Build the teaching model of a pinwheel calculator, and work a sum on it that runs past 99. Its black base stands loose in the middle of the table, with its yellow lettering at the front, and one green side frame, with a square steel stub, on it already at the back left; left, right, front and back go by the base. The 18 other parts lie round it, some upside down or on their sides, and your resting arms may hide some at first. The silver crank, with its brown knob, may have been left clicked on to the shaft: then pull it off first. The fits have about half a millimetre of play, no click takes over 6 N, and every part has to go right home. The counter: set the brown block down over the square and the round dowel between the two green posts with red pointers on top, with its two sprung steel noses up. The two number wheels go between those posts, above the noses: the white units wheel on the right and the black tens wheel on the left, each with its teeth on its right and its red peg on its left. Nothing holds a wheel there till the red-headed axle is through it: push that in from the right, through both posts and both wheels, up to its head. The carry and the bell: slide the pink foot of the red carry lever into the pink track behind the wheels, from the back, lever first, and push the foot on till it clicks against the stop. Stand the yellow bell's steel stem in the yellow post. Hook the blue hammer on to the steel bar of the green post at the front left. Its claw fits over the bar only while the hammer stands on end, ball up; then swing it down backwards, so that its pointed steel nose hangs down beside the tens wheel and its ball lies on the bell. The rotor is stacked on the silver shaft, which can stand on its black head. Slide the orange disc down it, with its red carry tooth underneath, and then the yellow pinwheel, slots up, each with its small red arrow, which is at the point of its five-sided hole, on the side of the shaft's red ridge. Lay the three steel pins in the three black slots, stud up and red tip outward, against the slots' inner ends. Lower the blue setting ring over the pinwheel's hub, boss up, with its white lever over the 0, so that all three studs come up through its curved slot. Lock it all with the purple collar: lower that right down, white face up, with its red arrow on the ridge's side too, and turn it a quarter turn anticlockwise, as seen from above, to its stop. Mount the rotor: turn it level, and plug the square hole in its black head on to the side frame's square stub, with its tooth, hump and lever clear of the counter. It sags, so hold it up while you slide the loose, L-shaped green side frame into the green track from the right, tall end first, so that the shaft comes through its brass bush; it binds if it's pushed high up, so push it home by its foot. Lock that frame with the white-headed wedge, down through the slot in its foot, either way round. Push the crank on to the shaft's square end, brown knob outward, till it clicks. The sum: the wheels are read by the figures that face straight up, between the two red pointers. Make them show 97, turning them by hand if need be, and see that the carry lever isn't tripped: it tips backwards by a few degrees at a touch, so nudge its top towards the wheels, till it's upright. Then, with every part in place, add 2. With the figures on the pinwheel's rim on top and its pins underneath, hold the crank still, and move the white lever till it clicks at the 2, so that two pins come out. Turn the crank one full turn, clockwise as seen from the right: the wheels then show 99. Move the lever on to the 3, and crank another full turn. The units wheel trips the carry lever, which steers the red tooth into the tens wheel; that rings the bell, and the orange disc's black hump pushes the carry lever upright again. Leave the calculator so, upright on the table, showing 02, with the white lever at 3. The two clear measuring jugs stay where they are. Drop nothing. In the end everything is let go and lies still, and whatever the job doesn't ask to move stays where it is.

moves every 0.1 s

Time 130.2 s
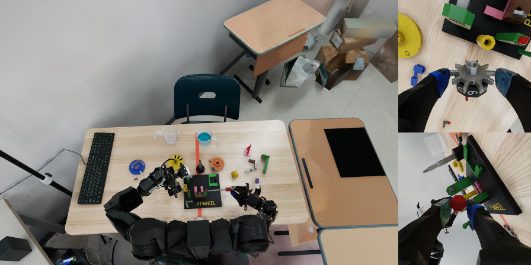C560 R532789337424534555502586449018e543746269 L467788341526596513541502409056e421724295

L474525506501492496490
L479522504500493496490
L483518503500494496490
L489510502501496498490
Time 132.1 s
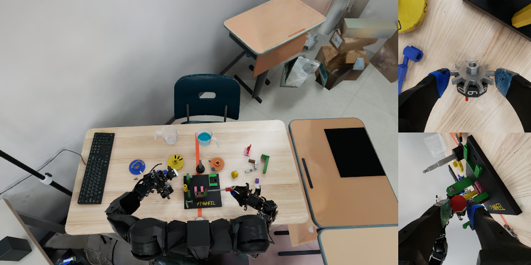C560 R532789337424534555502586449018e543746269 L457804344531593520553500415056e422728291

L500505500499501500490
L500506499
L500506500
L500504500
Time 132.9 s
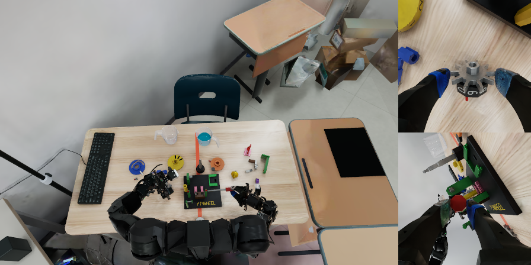C560 R532789337424534555502586449018e543746269 L457806344531593519552500415058e423728292

L500500500500500500518
L500500500500500500513
hold
hold
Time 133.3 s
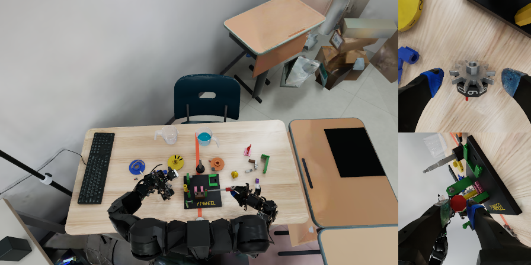C560 R532789337424534555502586449018e543746269 L457806344531593519552500415072e422728292

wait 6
L496488498
L492477496
L497471486501500506500
L504469478502500511500
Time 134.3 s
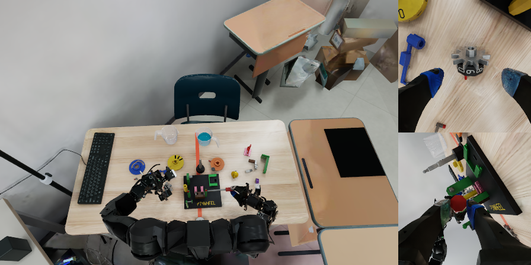C560 R532789337424534555502586449018e543746269 L454798340524595519553504415072e418725289

L519476470500499509483
L524485468498496508483
L522491469498495507490
L523495470497492503500
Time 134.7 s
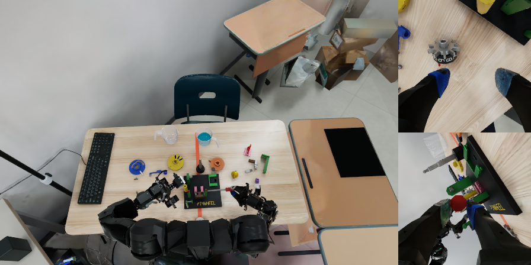C560 R532789337424534555502586449018e543746269 L461792329511597520559510420057e417725286

L526497469496488500500
L521498475497490499500e509515490
L522500474497489497500e510516488
L524501473496484496500
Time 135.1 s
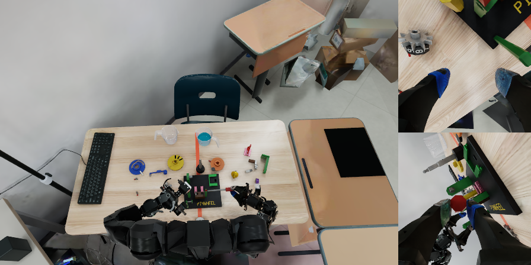C560 R532789337424534555502586449018e543746269 L469792319508598518573506431057e420730283

L519501479496490497500
L519502481496490496500
L522504478495485496500
L527505474492484496500
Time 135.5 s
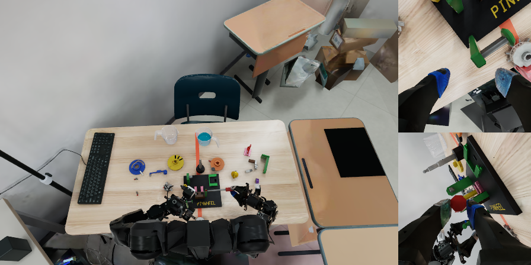C560 R532789337424534555502586449018e543746269 L478793312510599514585499447057e425735280

L527505476490485497500
L524506480490484498500
L522507482491484499500e527518486
L520508484491486500500e530518481
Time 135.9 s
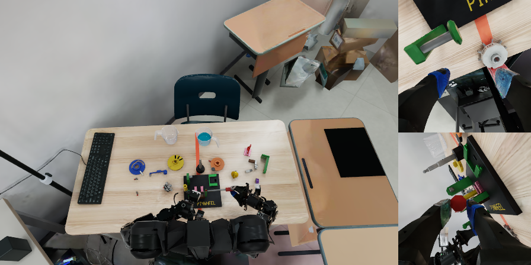C560 R532789337424534555502586449018e543746269 L487795304510599505594492466057e434742278

L519508486491487500500
L513506491494491500500
L510505494497495500500
L508506496498498500500e516506487
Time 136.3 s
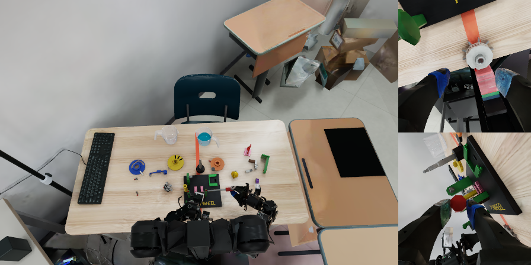C560 R532789337424534555502586449018e543746269 L492797302510600501597491476057e442746273

L508506496e516505486
L507505496
L506504496
L505504498
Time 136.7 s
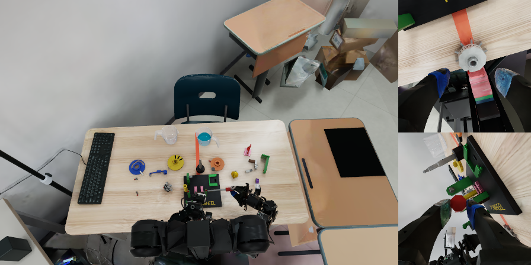C560 R532789337424534555502586449018e543746269 L495799301510599499597490477057e447747270

L506504498e515503487
L504503498e516502485
L503502495498498499500
L499501497
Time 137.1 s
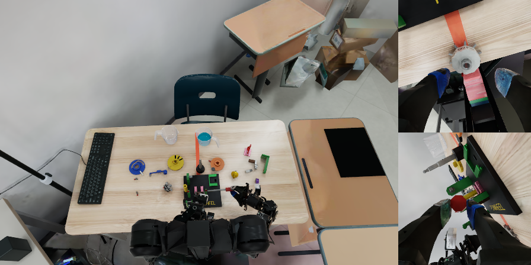C560 R532789337424534555502586449018e543746269 L497800301511599500597489477057e451748266

L498501499
L498501500
L498501499
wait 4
L498505500
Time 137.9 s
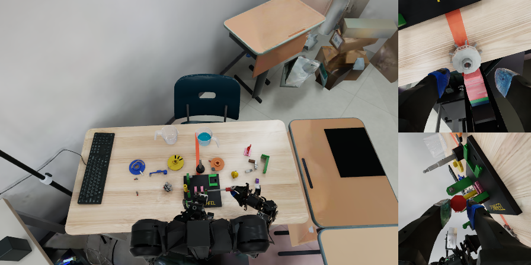C560 R532789337424534555502586449018e543746269 L497800300511599499597490477057e451748266

L497510500
L497508499
L498507499499500501500e507500494
L500508500e509501494
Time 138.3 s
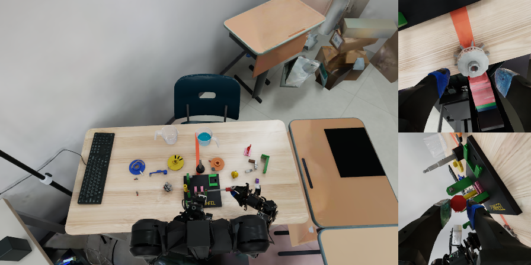C560 R532789337424534555502586449018e543746269 L495803300509600499597491477057e451748265

L501508499
L501507499
L501507500
L502508500
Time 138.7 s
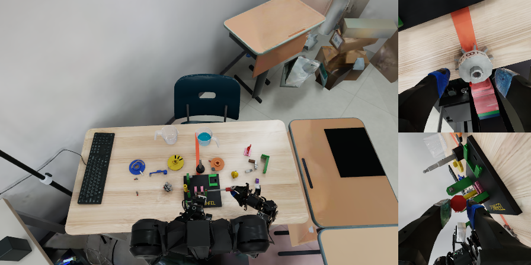C560 R532789337424534555502586449018e543746269 L495806300508600499597491477057e453748264

L502506500
L502503500
L502500500
L502499501500499499472
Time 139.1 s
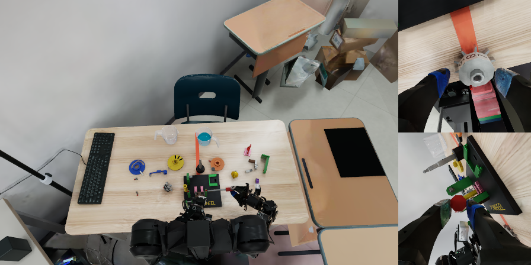C560 R532789337424534555502586449018e543746269 L495808300508600498597492477057e453748264

L502499501500499499472
L502499501500500499484
L502499501500500499487
L501500501500500500487
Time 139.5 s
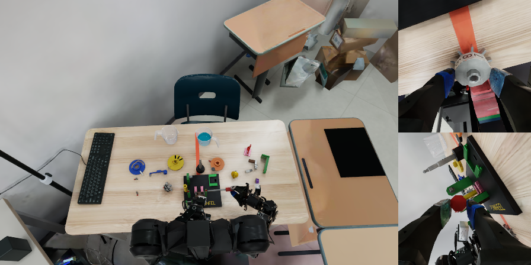C560 R532789337424534555502586449018e543746269 L495808300509600498597491477043e453748264

L501500501500500500487
hold
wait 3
L492492503
L483485507
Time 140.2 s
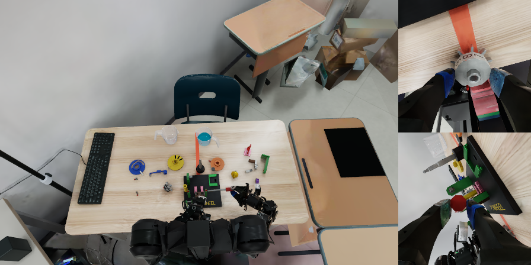C560 R532789337424534555502586449018e543746269 L494806300509600497597490478043e452748264

L474484511
L471486511
L471487507508504503490
L472487505514507505490
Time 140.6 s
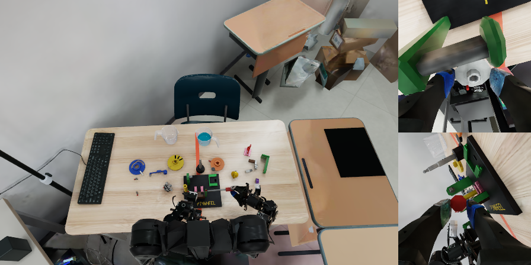C560 R532789337424534555502586449018e543746269 L484802304508600501597493476043e445746263

L472487501516511507490
L471487499515514509490e476487481
L467485500515517513490e475485484
L465483501514519516490
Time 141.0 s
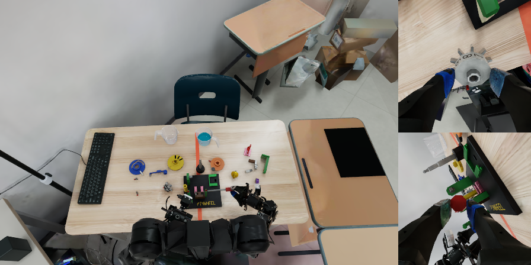C560 R532789337424534555502586449018e543746269 L470795306494596526588518457043e433740257

L463483502513523518490
L465484501512525519490
L465486501511526519490
L467488500509527519490
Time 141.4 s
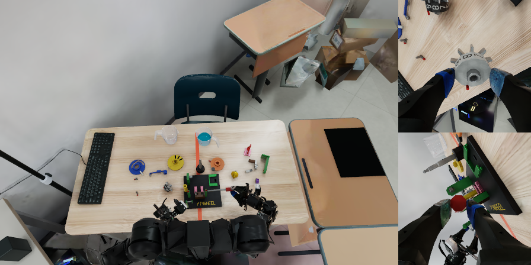C560 R532789337424534555502586449018e543746269 L455789308482586548560548436043e420731256

L469489500507528518490e473468499
L473491500505529517490e475466501
L475492500503529516490
L476493501502530516490
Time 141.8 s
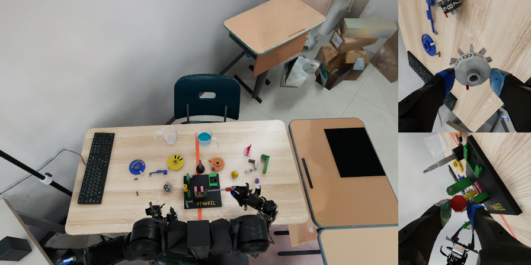C560 R532789337424534555502586449018e543746269 L445785310487577562517564425043e410717258

L477495500499531516490
L478496500497531515490
L478497501496531515490
L478497501495531515490
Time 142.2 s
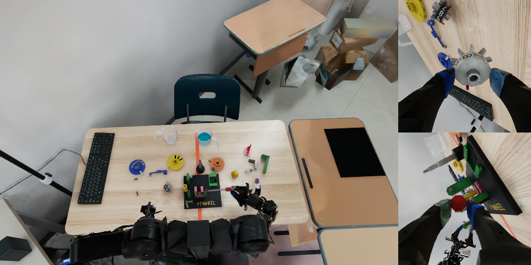C560 R532789337424534555502586449018e543746269 L438784310501578562470560425043e405703263

L477497503492530514490
L475498504489530513490
L473498507486527512490
L470499508485525511490
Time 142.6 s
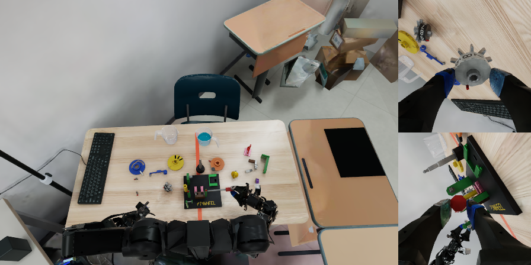C560 R532789337424534555502586449018e543746269 L430785309512590542433538437043e404693267

L472503511484520509490
L472509511483515508490
L482514514486511506490
L489519513487510506490
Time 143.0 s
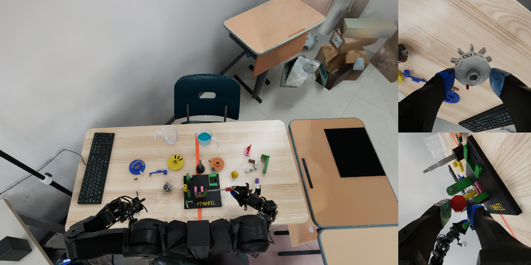C560 R532789337424534555502586449018e543746269 L421790310508599515415514450043e404700267

L500525511488509506490
L505530512489509507490
L509533508491507505490
L509534506495504503490
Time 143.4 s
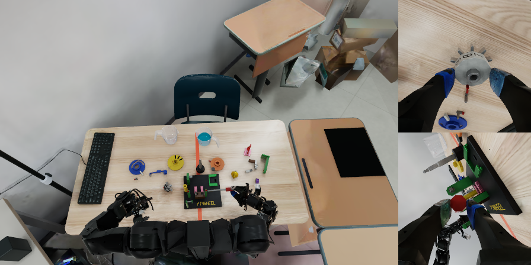C560 R532789337424534555502586449018e543746269 L424803313500600500409500459043e409717272

L502520503498502503490
L498506503
L498499504
L498499502
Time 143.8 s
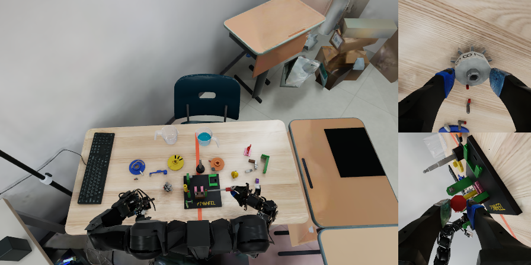C560 R532789337424534555502586449018e543746269 L424806313499600498408498460043e410719275

L498499501
L498500501
L499500501
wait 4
L499502501499500503490
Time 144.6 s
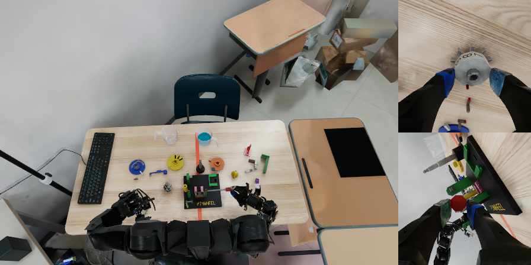C560 R532789337424534555502586449018e543746269 L424806313498600498408497460043e410719275

L498503502498499507490
L499505502498500505490
L503506502
L500504500
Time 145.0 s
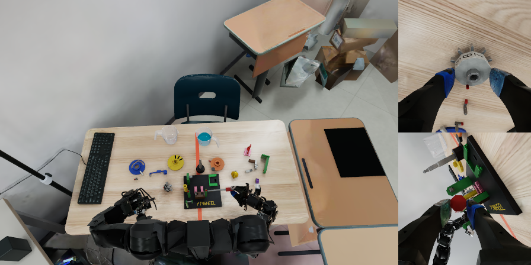C560 R532789337424534555502586449018e543746269 L423808314492600496409491459043e411720278

Le499497504
L500500500
L500500500500500500490
hold
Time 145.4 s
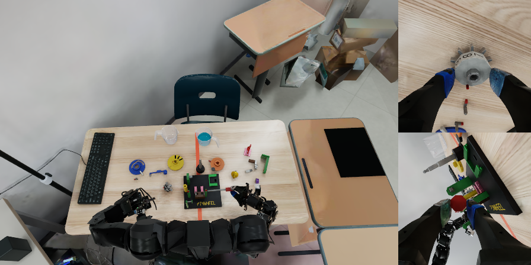C560 R532789337424534555502586449018e543746269 L423808314492600496409491459043e411719279

hold
hold
L501500499500500500517
L500500499500500500517
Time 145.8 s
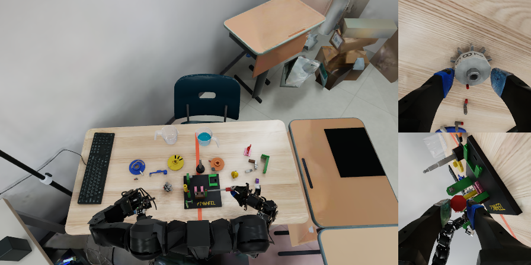C560 R532789337424534555502586449018e543746269 L423808314492600496409491459051e411719279

L501500500500500500512
hold
hold
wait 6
L500489499503501500500
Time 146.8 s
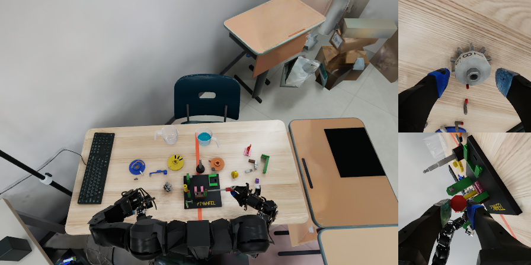C560 R532789337424534555502586449018e543746269 L423807314492600497409491459057e410719278

L500478499506503500500
L501476496511504501500
L503480496516506502500
L505486490516506502500
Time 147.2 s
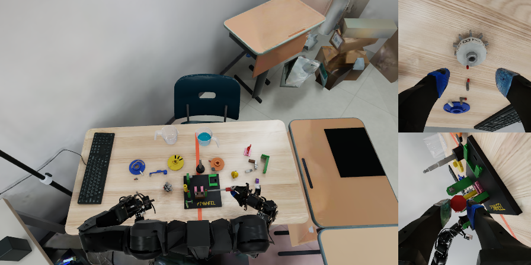C560 R532789337424534555502586449018e543746269 L423799314489598517407496464057e407711272

L505489489515504503500
L505492489515503504500
L506495489516502504500
L505499488516500504500
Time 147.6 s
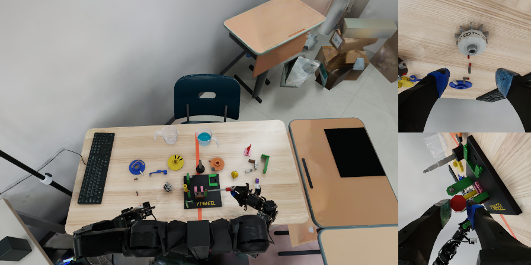C560 R532789337424534555502586449018e543746269 L423795313484589542406499466057e406708267

L505503487515499504500
L505508487514498505500
L506512488513496505500
L502510491507497503500
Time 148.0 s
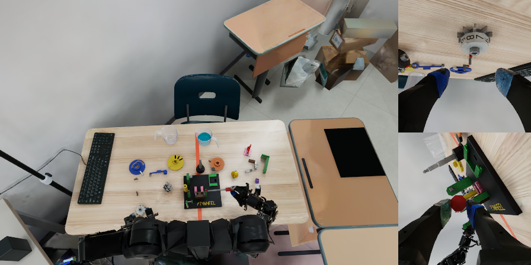C560 R532789337424534555502586449018e543746269 L426797310477577560407501463057e408714264

L501509495503498501500
L497507501503498502500
L499508501503497501500e505510503
L499508502504497502500e505510504
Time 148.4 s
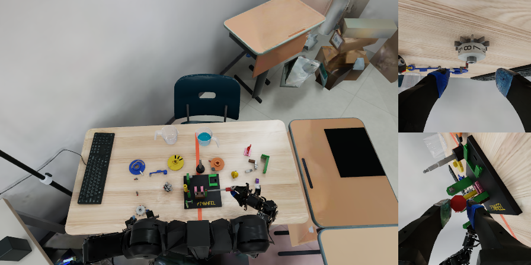C560 R532789337424534555502586449018e543746269 L425800309473574562408500460057e409718263

L499508502503499502500
L500506503503499501500
L499503502
hold
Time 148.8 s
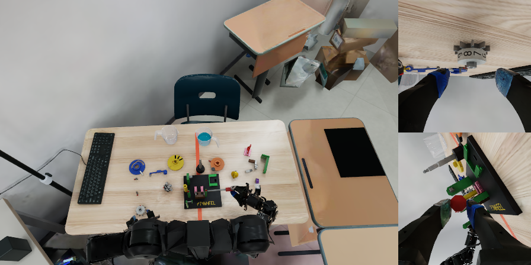C560 R532789337424534555502586449018e543746269 L425802310471572564409500459057e411721264

hold
hold
L498504504
L496507508
L496508509
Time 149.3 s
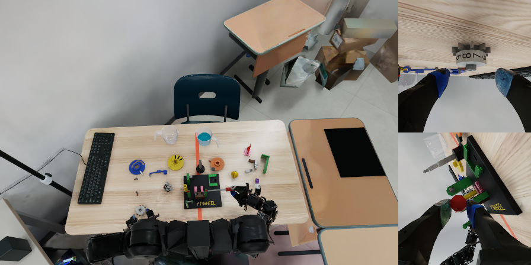C560 R532789337424534555502586449018e543746269 L424804311471571564409500458057e411722264

L497507508
L498507506
L499504503
L499504503
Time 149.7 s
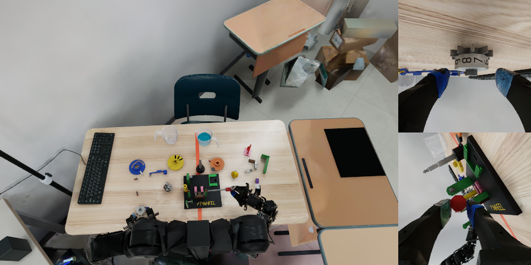C560 R532789337424534555502586449018e543746269 L423806313471571564409500458057e412723265

L499505504
L498506505
L498505504
L499503502
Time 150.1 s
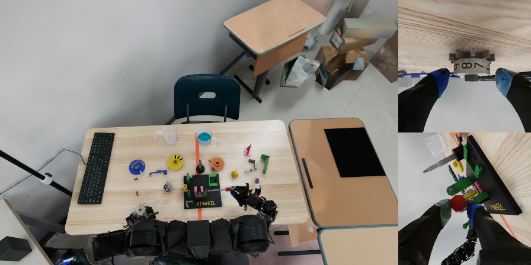C560 R532789337424534555502586449018e543746269 L422807315471571564409500458057e413724266

hold
L501501499499501500471
L502501499500501500471
L501501500500500500482
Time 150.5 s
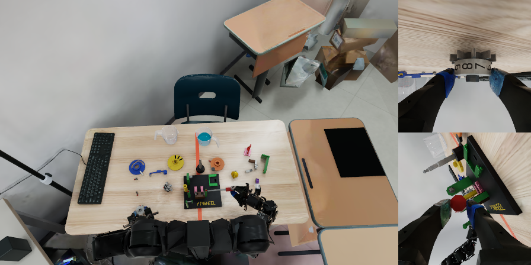C560 R532789337424534555502586449018e543746269 L422808315471571564409500459042e413724266

L501501499499500500487
L501501499500500500487
L501501500500500499487
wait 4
L500488499
L500476499
L501476502499496494490
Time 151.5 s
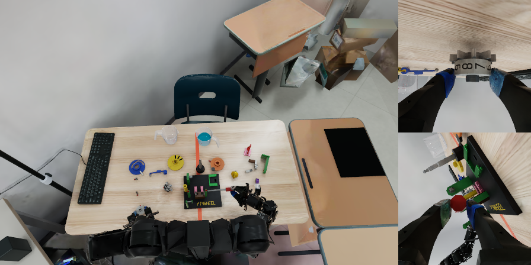C560 R532789337424534555502586449018e543746269 L423803315473573563409502458042e411721266

L503483502498491487490
L506487503498488483490
L507487503498488482490
L509487504498486479490
